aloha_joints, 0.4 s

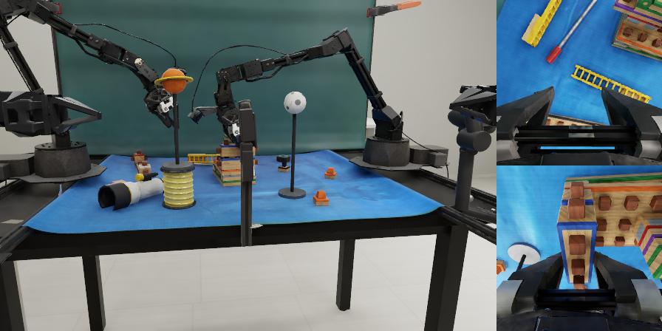R joints 4 35 -20 -1 90 -2, -29 -17 99, 3 -25 -97, 99 10 0, 31. L joints 27 -21 47 -3 35 4, 139 185 157, 20 -45 -87, -91 -42 2, 55. Camera -979 107 274, 96 -14 -22, -15 -99 0
[0.472, -0.368, 0.813, -0.058, 0.611, 0.067, 0.98, 0.069, 0.613, -0.353, -0.012, 1.571, -0.030, 0.55]

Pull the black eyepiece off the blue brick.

[0.472, -0.368, 0.813, -0.058, 0.611, 0.067, 1.00, 0.068, 0.630, -0.337, -0.013, 1.542, -0.032, 0.34]
